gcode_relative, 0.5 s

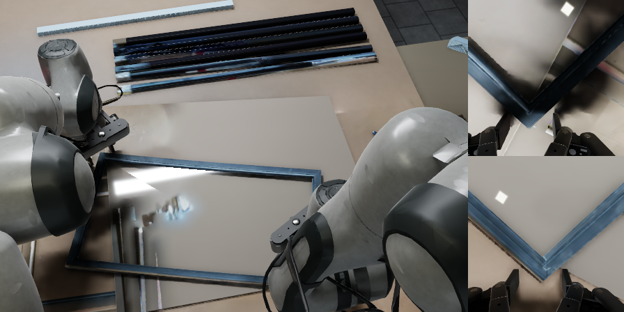R 273 -190 13, -8 -4 -100, 47 -88 0, 56. L 694 234 12, 0 0 -100, -46 89 0, 56. Camera -8 44 986, 54 -11 -83, -19 -98 0

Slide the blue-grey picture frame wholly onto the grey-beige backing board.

T1 G91 G1 X3.4 Y2.6 Z3.8 A0.0 B-0.1 C-0.1 S56.2
T2 G91 G1 X-3.6 Y-2.0 Z4.5 A0.0 B0.0 C0.0 S56.2
